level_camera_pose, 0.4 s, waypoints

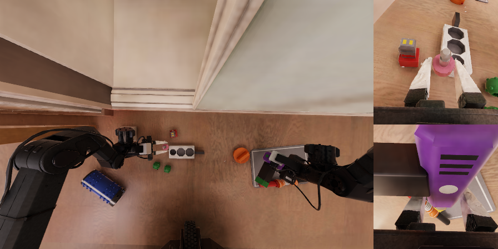R 416 511 -198, -2 99 -15, 53 14 84, 44. L -107 541 -127, 94 33 1, 7 -18 -98, 29. Camera 605, 0 100 -3, 100 0 0
R604628200498599485553514584044 L473635218594533501507482402029

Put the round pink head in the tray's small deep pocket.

R619631197512597481559509580000 L479633212593536502504494400000
